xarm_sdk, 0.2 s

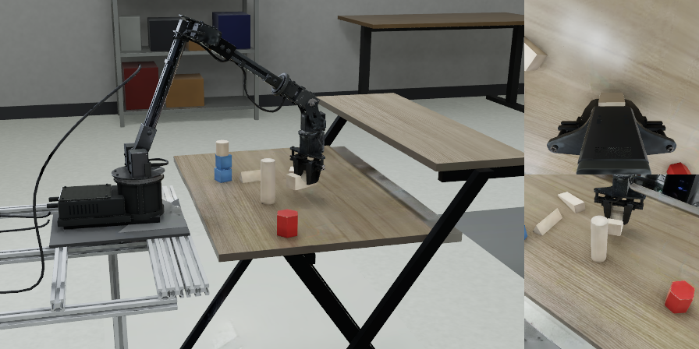R 347 56 44, 1 0 -100, 45 -89 0, 30. Camera -15 -1299 494, 18 93 -30, 98 -19 0
arm.set_servo_cartesian([347.3, 56.2, 44.0, 179.9, -0.5, 26.9])
arm.set_gripper_position(451)

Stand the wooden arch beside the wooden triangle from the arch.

arm.set_servo_cartesian([354.2, 86.7, 45.8, 179.9, -0.5, 18.5])
arm.set_gripper_position(0)
